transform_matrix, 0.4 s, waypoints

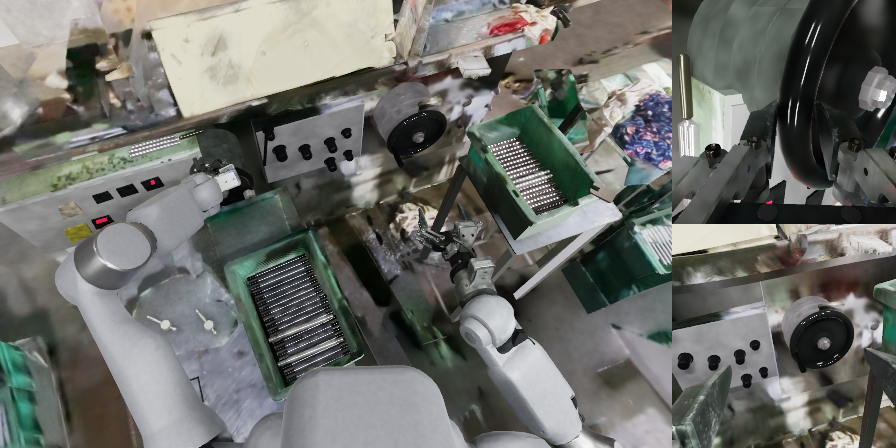R 540 -204 211, 96 17 -24, 17 -98 0, 88. L 752 388 19, 67 17 -72, -64 -35 -68, 25. Camera 34 27 1129, 45 0 -89, 0 -100 0
right matrix: 0.238 0.173 0.956 0.540 0.040 -0.985 0.169 -0.204 0.970 -0.001 -0.242 0.211; gripper: 0.088
left matrix: 0.367 -0.641 0.674 0.752 -0.921 -0.349 0.170 0.388 0.126 -0.683 -0.719 0.019; gripper: 0.025

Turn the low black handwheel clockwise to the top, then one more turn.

left matrix: 0.314 -0.681 0.661 0.752 -0.947 -0.271 0.170 0.375 0.063 -0.680 -0.731 0.022; gripper: 0.021
